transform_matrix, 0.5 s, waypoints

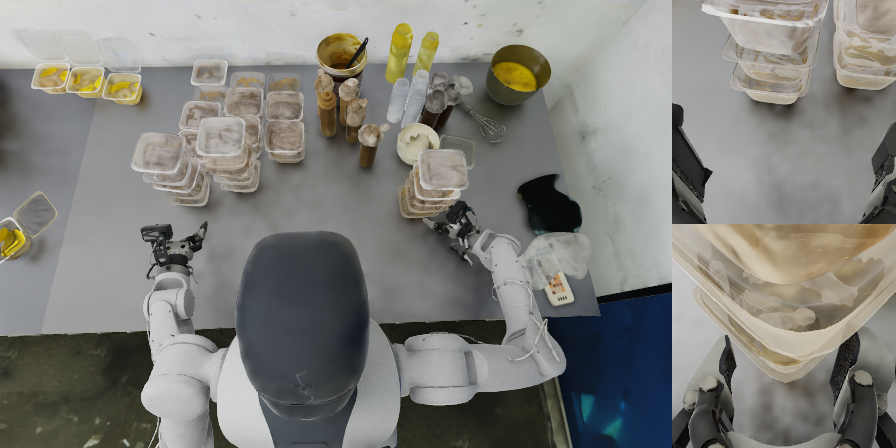R 454 -366 50, 67 71 -23, 73 -69 0, 76. L 387 383 153, 96 10 -27, 10 -99 0, 120. Camera 45 -46 1114, 33 -1 -94, -2 -100 0
right matrix: 0.155 0.728 0.668 0.454 0.167 -0.686 0.708 -0.366 0.974 0.002 -0.228 0.050; gripper: 0.076
left matrix: 0.268 0.101 0.958 0.387 0.030 -0.995 0.096 0.383 0.963 0.003 -0.270 0.153; gripper: 0.120

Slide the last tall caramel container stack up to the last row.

right matrix: 0.124 0.788 0.603 0.487 0.165 -0.616 0.770 -0.229 0.979 0.004 -0.206 0.055; gripper: 0.075
left matrix: 0.267 0.101 0.958 0.387 0.030 -0.995 0.097 0.383 0.963 0.003 -0.269 0.153
